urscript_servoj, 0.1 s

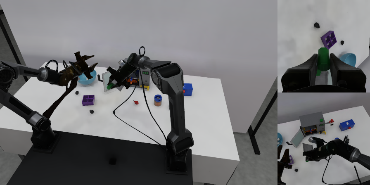R joints 32 110 -81 42 45 24, 304 62 223, 8 62 -78, 18 76 62, 20. L joints -25 74 -27 -8 -35 -113, 355 167 329, 93 -35 -10, -26 -44 -86, 35. Camera -498 -229 888, 75 13 -65, 18 -98 0
servoj([0.5599, 1.9196, -1.4069, 0.7261, 0.7793, 0.4181]) # right
rq_move(204) # right
servoj([-0.4419, 1.2901, -0.4776, -0.1428, -0.6126, -1.9641]) # left
rq_move(164) # left

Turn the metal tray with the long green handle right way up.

servoj([0.6529, 2.0265, -1.4998, 0.4177, 0.7941, 0.6530]) # right
rq_move(255) # right
servoj([-0.4420, 1.2911, -0.4859, -0.1575, -0.6297, -1.9584]) # left
rq_move(162) # left
